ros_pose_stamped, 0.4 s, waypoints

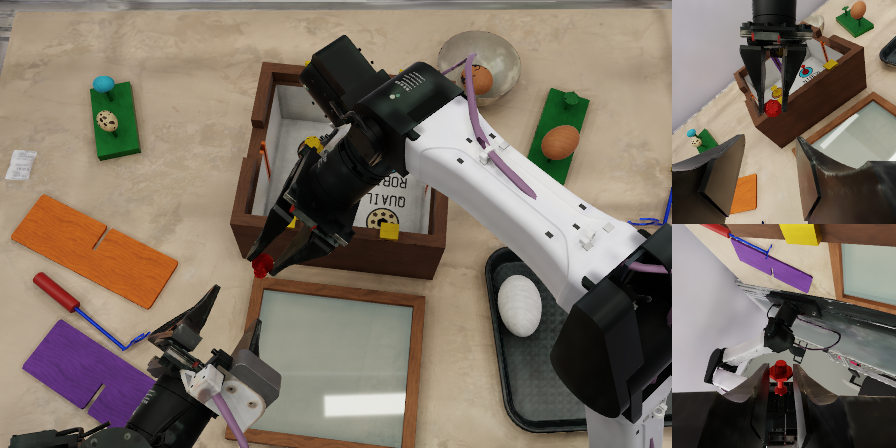R 249 71 201, -27 64 -72, -47 -74 -48, 22. L 176 102 231, 86 -50 -11, -48 -74 -47, 48. Camera 0 2 855, 40 0 -92, -1 -100 0
right_pose: {position: {x: 0.2486, y: 0.0714, z: 0.2011}, orientation: {x: -0.909, y: 0.188, z: 0.210, w: 0.307}}
right_gripper: {position: 0.0220}
left_pose: {position: {x: 0.1765, y: 0.1019, z: 0.2305}, orientation: {x: 0.651, y: -0.361, z: 0.668, w: 0.010}}
left_gripper: {position: 0.0479}

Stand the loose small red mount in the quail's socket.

right_pose: {position: {x: 0.2488, y: 0.0716, z: 0.2017}, orientation: {x: -0.909, y: 0.188, z: 0.210, w: 0.308}}
right_gripper: {position: 0.0118}
left_pose: {position: {x: 0.1995, y: 0.0885, z: 0.2263}, orientation: {x: 0.651, y: -0.356, z: 0.671, w: 0.005}}
left_gripper: {position: 0.0475}
